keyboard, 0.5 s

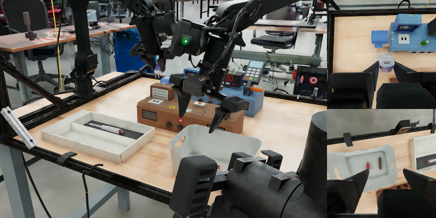R 77 298 650, -26 97 -3, -76 -18 63, 79. L -19 290 1093, 25 91 34, 85 -4 -53, 30. Camera 426, 0 38 92, 100 1 0

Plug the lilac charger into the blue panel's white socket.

L> d85 f12 w24 i22 l12 x30
